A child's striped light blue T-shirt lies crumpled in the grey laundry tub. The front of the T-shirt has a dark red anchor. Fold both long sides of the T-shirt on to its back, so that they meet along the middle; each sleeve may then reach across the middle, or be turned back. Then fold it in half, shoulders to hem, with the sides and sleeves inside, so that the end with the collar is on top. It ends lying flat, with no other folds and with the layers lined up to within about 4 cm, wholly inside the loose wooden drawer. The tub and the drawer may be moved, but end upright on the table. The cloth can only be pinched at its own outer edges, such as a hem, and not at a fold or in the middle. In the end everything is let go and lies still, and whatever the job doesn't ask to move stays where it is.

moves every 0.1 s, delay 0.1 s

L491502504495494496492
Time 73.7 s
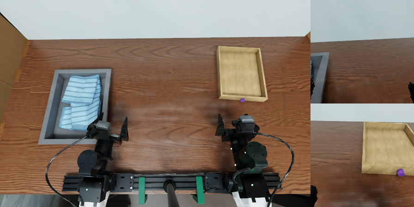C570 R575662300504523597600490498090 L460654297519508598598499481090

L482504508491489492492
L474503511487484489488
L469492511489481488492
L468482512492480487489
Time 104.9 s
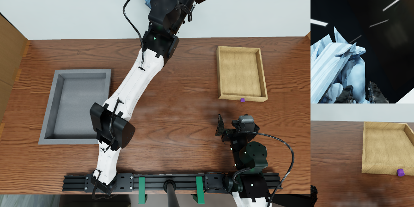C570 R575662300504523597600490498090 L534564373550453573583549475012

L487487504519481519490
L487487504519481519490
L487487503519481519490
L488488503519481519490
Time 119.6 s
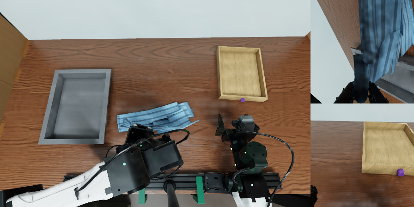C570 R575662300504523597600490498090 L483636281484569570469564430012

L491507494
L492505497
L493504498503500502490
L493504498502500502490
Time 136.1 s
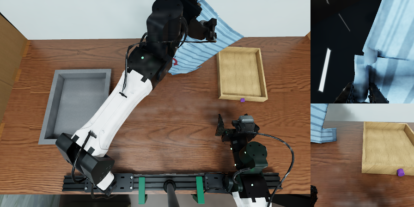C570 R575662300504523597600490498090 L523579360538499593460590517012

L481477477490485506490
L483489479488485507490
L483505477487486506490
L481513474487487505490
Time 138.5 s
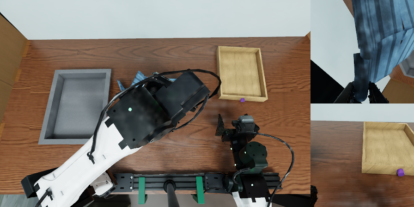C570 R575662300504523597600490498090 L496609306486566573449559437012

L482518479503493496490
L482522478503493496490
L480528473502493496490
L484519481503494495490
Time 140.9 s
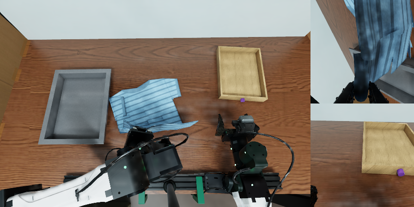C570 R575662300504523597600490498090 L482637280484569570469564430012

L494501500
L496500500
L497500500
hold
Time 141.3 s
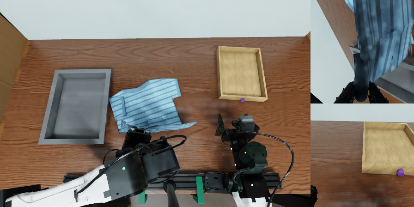C570 R575662300504523597600490498090 L481638280483568571468565431012

hold
hold
hold
R488502507499494495493
R475504514498487490493
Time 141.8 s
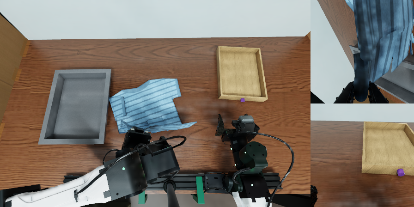C570 R574661300504522598600490498088 L481638280483568572468565431012

R466511518494482486491
R465514518493481483494
R464508518494480482491
R461500520497478482493
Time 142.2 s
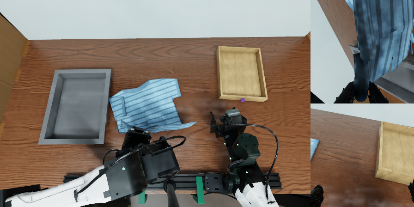C570 R565666306491528595596478516076 L481638280483568572468565431012

R459495522499477483491
R458496523499477483493
R457497522499477483491
R457496522500476484493
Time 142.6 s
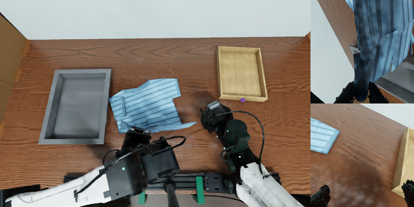C570 R553669312476538589585464538064 L481638280483568572468565431012

R457493523501476484491
R457494523501476485493
R456497522500475484491
R456499521499475484494
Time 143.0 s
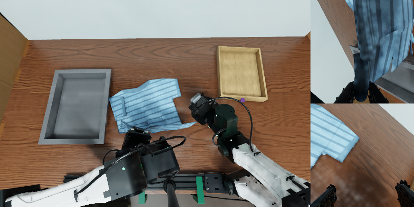C570 R541670320464547581568454557052 L481638280483568572468565431012

R456499521499475484494
R456498521500475485500
R456498521500475485500
R455499521500475485500
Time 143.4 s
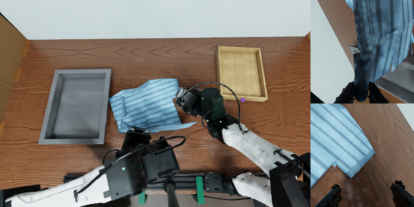C570 R529672327456558568544448573045 L481638280483568572468565431012

R455498521500475486500
R455498521500475486500
R455499521500475486500
R455500521500475487500
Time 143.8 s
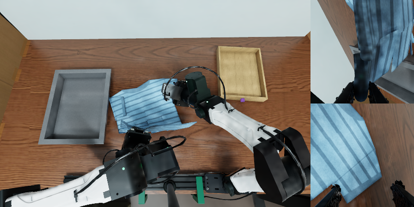C570 R516673334452569554517447583045 L481638280483568572468565431012

R455501521500475487500
R455502521499475487500
R455505521499474487500
R455507520500474487500
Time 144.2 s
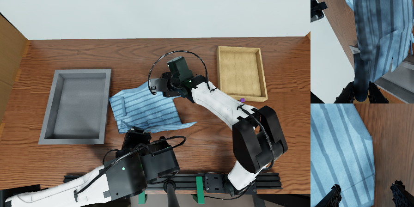C570 R504675341454580539489451587045 L481638280483568572468565431012

R468506513501481492500
R472510510501483493500
R476513508499484493500
R475515510499484493500
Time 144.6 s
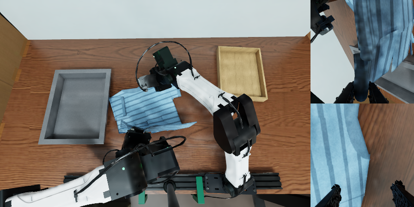C570 R494677346457586529468455583045 L481638280483568572468565431012

R481513505500487495500
R484512503500489496500
R486510503500490496500
R486511503499491496500
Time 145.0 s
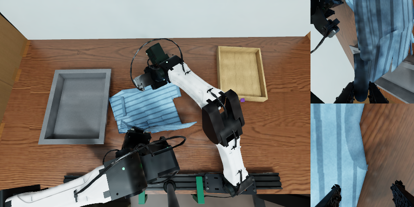C570 R490681348460589523456459580045 L481638280483568572468565431012

R487513502499492496500
R488513501499492496500
R489512501500493497500
R490512501500493497500
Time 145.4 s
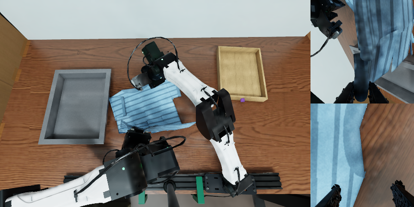C570 R487683350462590520449462577045 L481638280483568572468565431012

R491512501499493496500
R492510500499495497500
R493509500500496498500
R495507498500497498500
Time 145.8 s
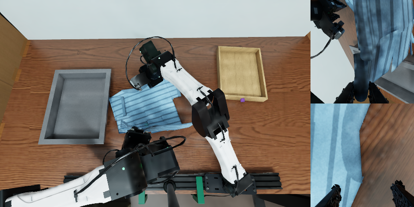C570 R486685351463591518445463575045 L481638280483568572468565431012

R496506498
R496506497
R497507497
R497506497
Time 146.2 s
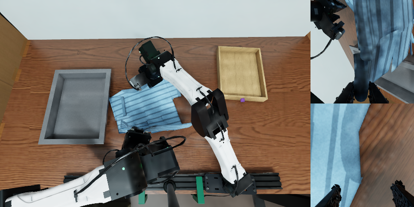C570 R485685351463591517444463574045 L481638280483568572468565431012

R498504499
hold
hold
hold
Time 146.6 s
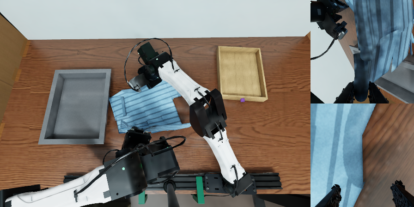C570 R485687350464592516442464574045 L481638280483568572468565431012

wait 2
R497507503500502501500
R494515506
R494519505500503500500
R495520503
R497517501
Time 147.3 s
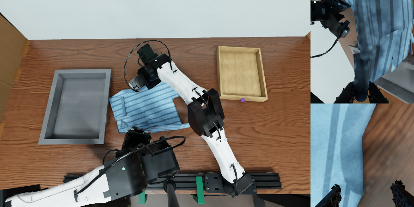C570 R484691351465592517443465574045 L481638280483568571468565431012

R498515501
R501514498
R504519495497502499500
R504521494497502499500
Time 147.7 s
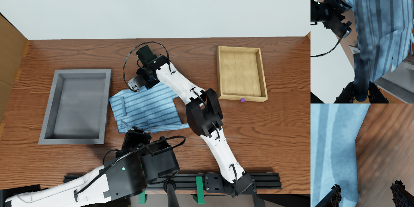C570 R482692353463591520444461573045 L481638280483568571468565431012

R504522493496502499500
R505521492496502499500
R505520492497501499500
R506520491497501499500
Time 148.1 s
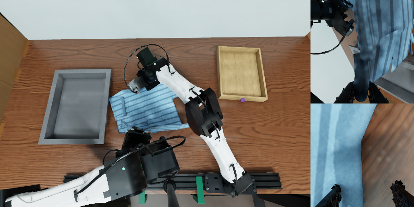C570 R482695353463591520444461573045 L481638280483568571468565431012

R508520490496501498500
R509520489495502498500
R509520489495502497500
R509520489495502497460
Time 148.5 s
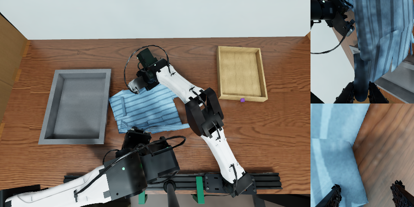C570 R481695353462590521444459573045 L481638280483568571468565431012

R509520489495501497460
R507516492496501498479
R506511495497502498500
R506511495497502498500
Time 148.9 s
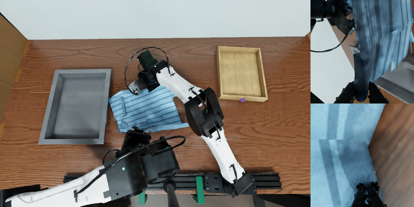C570 R482698351463591519444461573000 L481638280483568571468565431012

R506511496497502498500
R506511495497501498500
R506511496497501498500
R506511496497501498500
R506511496497501498500
R506511496497501498500
R506511496497501498500
R506511496497501498500
R506511496497501498500
R506511496497501498500
R503503498497501498522
R500496501497501498522
R506481501496505499528
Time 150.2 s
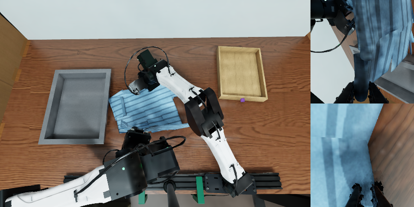C570 R482697351464591518444463574014 L481638280483568571468565431012

R512468502496508501515
R519469508495515502507
R522470517496520504500
R524472524497523505500
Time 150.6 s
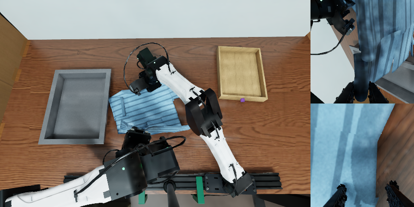C570 R486695348469594512447473580035 L481638280483568571468565431012

R525477523497523504500
R520481519497520504500
R512486514498514503500
R511490512498512503500
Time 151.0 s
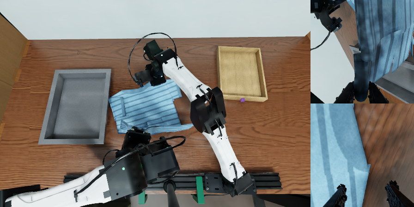C570 R492690353470594513465476590035 L481638280483568571468565431012

R511494511498511502500
R513497510497511502500
R514496511497511502500
R514495512498510502500
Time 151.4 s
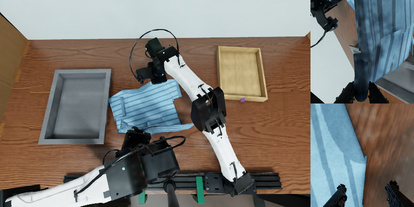C570 R495689354470595513473479594035 L481638280483568571468565431012

R513494512498510502500
R510494510499508502500
R507495509500506502500
R505496507500504502500
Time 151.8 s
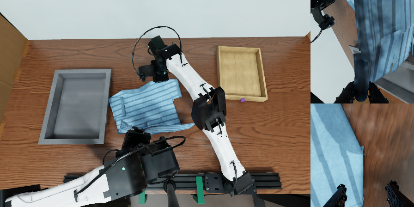C570 R497689355471595513479481596035 L481638280483568571468565431012

R504496507501504501500
R505496507501503501500
R505495507501503501500
R504496506
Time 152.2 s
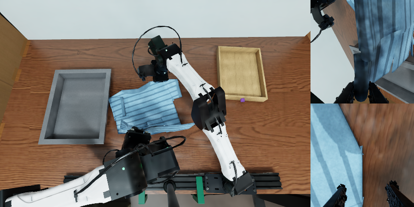C570 R497689356471595513481481596035 L481638280483568571468565431012

R504498504
R502500501
hold
hold
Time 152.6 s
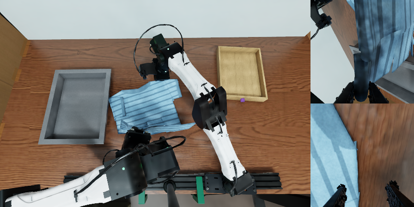C570 R498688357471595514483480597035 L481638280483568571468565431012

hold
R503508497500501500500
R506516495500502500500
R507513492
R505498496
R503494500
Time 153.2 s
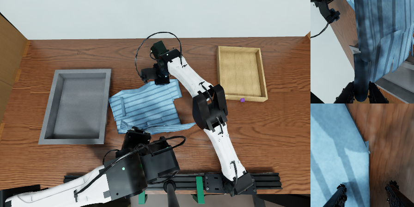C570 R499697356472595512484483597035 L481638280483568571468565431012

R503494500
R503498500
R503501499
R503504499
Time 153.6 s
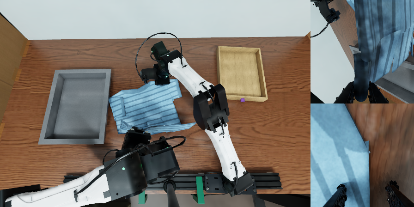C570 R499697356471595514484481597035 L481638280483568571468565431012

R503504499
R504507498
R505510496
R505512495
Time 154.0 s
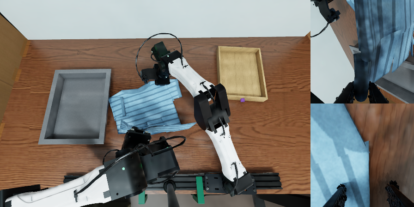C570 R499697356470594515485480597035 L481638280483568571468565431012

R506515494
R506515494
R506515494497500499500
R506515494497500498464
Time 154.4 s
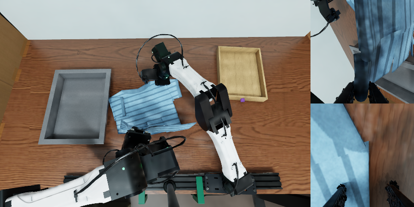C570 R499697356469594517485478596035 L481638280483568571468565431012

R506515494497500498464
R507514494497500498488
R506513494497500498489
R506512494497500498489
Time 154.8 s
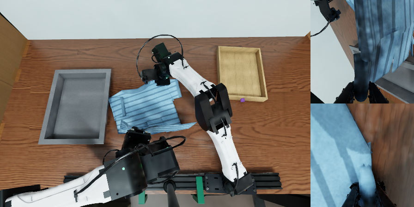C570 R499697356469594517485478596012 L480638280483568571468565431012

R506512494497500498490
R506512494497500498490
R506512494497500497490
R506512494497500497490
R506511495498500497490
R506511495498500497490
R506511494497500497490
R505512494497500497490
R505511494498500498490
R509497497498501497490 L500501499504500498490
R513483499497503497490 L499503498508501496490
R521473508498506498490 L497512497508501495490
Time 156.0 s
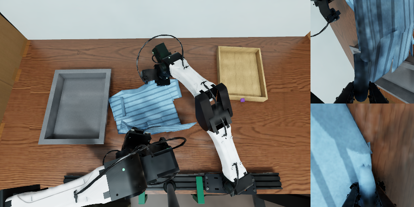C570 R500697355469594515485480597011 L480639279483567572467565432012

R525465521502509500490 L497518497507499492490
R516468524505508502490 L498514499505498494490
R519477524505509501490 L498521498503498494490
R522485523505510501490 L498529497502498493490
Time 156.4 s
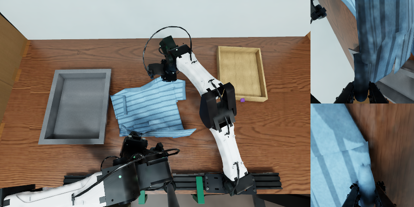C570 R509691358473595515493483598011 L479645277488565575469569435012

R523487524505511501490 L496532495501498494490
R527488527505513500490 L496534494500498493490
R529488529506513500490 L497537493500498491490
R525488527507512500490 L497536493499498492490
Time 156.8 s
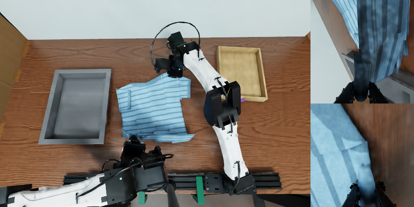C570 R517691364475595519504482598011 L478656275491565576472571436012

R523491526507510500490 L497536493499498493490
R520494523506509500490 L498535493499498492490
R517496521505507500490 L498533493499498493490
R511495517505505500490 L499522496499498494490
